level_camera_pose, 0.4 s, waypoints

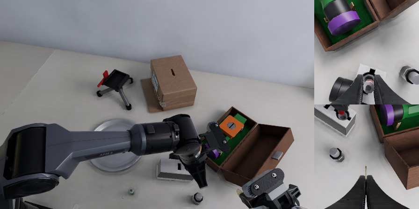R 213 537 125, -27 83 49, 87 -1 49, 1. L 108 573 230, 26 96 13, 26 6 -96, 12. Camera 688, 0 80 60, 100 0 0
R553634281473583549587499549001 L527643307526596513526506404012

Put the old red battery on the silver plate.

R553634281473583549587499549000 L514632319524594526552510415006
